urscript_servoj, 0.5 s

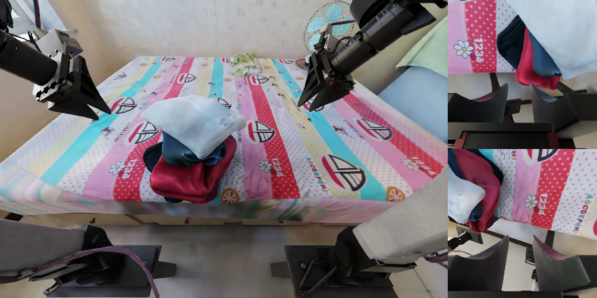R joints -2 99 111 -83 -22 3, 332 -225 268, 31 36 -88, 4 -93 -37, 38. L joints 20 86 97 -80 25 3, 285 307 274, 45 -28 -85, 13 -92 37, 38. Camera -10 0 468, 66 0 -75, 0 -100 0
servoj([-0.0373, 1.7356, 1.9318, -1.4476, -0.3805, 0.0533]) # right
rq_move(143) # right
servoj([0.3414, 1.4943, 1.6940, -1.4042, 0.4318, 0.0456]) # left
rq_move(145) # left

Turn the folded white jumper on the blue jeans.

servoj([0.0629, 1.9115, 1.9826, -1.3041, -0.6027, 0.2032]) # right
rq_move(219) # right
servoj([0.3964, 1.5141, 1.5268, -1.2638, 0.6749, -0.0447]) # left
rq_move(219) # left
